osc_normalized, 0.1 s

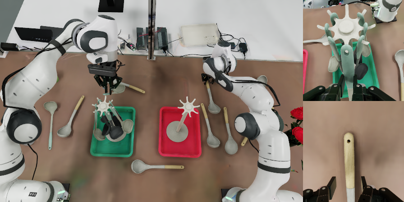R 743 -411 54, -14 -3 -99, 14 -99 1, 50. L 476 202 381, -50 8 -86, 12 99 2, 19. Camera 25 -16 1267, 42 0 -91, 4 -100 2

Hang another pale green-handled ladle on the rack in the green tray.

[0.000, 0.000, 0.000, 0.000, 0.000, 0.000, -0.13, -0.002, 0.002, 0.001, 0.004, 0.002, 0.002, 1.00]
